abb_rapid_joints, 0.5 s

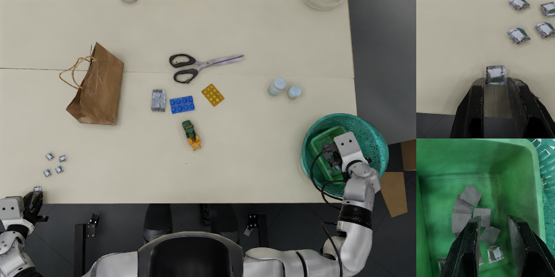R joints -12 -79 5 23 29 34 41, 264 -428 59, 51 -11 -85, 34 -88 32, 22. L joints 33 54 31 22 -45 8 -43, 139 434 12, 76 4 -65, 7 -100 2, 19. Camera 163 4 855, 17 -6 -98, 0 -100 6
T_ROB_R: MoveAbsJ [-12.4,-78.6,5.4,22.6,29.0,33.7,41.1], vmax, fine, tool0;
T_ROB_R: g_MoveTo 21.5;
T_ROB_L: MoveAbsJ [33.2,54.0,30.6,22.1,-44.9,8.0,-42.6], vmax, fine, tool0;
T_ROB_L: g_MoveTo 18.8;

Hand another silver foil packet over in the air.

T_ROB_R: MoveAbsJ [8.6,-89.2,-23.2,13.9,46.1,37.3,51.1], vmax, fine, tool0;
T_ROB_R: g_MoveTo 21.9;
T_ROB_L: MoveAbsJ [42.9,50.8,37.3,-12.5,-51.9,13.9,-31.3], vmax, fine, tool0;
T_ROB_L: g_MoveTo 5.3;
